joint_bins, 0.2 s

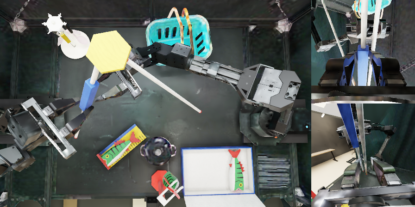R joints -24 31 -17 106 63 -108, 79 153 336, -58 80 15, 80 59 -4, 29. L joints -34 -35 29 67 76 -77, 37 163 400, 60 -72 -35, 76 65 -2, 20. Camera -1 3 888, 9 -1 -100, 0 -100 1

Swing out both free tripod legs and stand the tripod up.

131 131 123 128 124 130 125 128 128 128 128 128 128 0
